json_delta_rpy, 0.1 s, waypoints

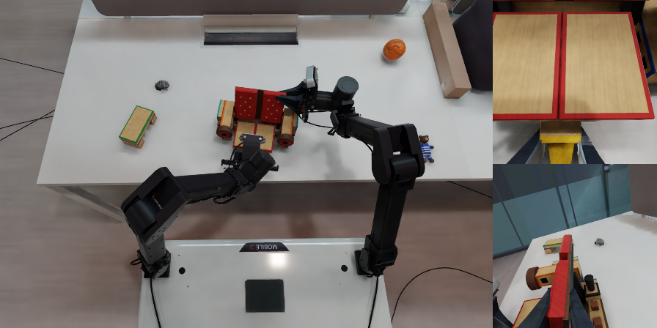R 467 -55 159, 15 99 0, 96 -14 -24, 19. L 329 30 22, 70 -11 -71, -15 -99 0, 30. Camera -42 57 907, 36 -1 -93, -1 -100 1

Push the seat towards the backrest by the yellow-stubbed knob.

{"right": {"position": {"x": 0.3, "y": 0.0, "z": -0.1}, "rotation": {"roll": -0.2, "pitch": 0.5, "yaw": 0.0}, "grip": 0.00}, "left": {"position": {"x": 0.4, "y": -0.2, "z": 0.0}, "rotation": {"roll": -0.3, "pitch": -0.2, "yaw": -0.2}, "grip": 0.00}}
